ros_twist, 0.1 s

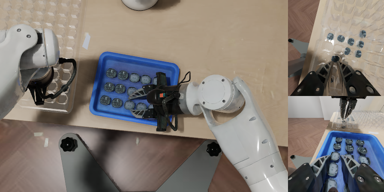R 426 35 17, -4 79 -61, 100 5 0, 32. L 470 275 32, -4 18 -98, 98 20 -1, 8. Camera 296 19 869, 18 -1 -98, 5 -100 2

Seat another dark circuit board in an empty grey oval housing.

right_twist: {linear: {x: 0.000, y: 0.000, z: 0.000}, angular: {x: 0.00, y: 0.00, z: 0.00}}
right_gripper: {position: 0.031}
left_twist: {linear: {x: -0.010, y: -0.001, z: 0.104}, angular: {x: 0.00, y: 0.00, z: 0.00}}
left_gripper: {position: 0.005}
